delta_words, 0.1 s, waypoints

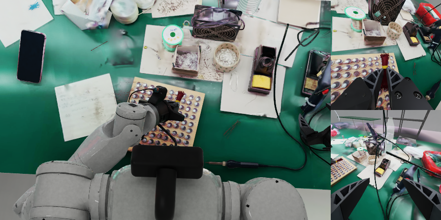R 417 1180 267, -29 56 78, 93 -2 37, 80. L 31 1301 323, 49 78 40, 86 -33 -40, 13. Camera 1394, 0 97 23, 100 0 0

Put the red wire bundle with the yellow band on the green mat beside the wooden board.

L right 69 up 7 near 16 cw 7 tipright 1 close 13
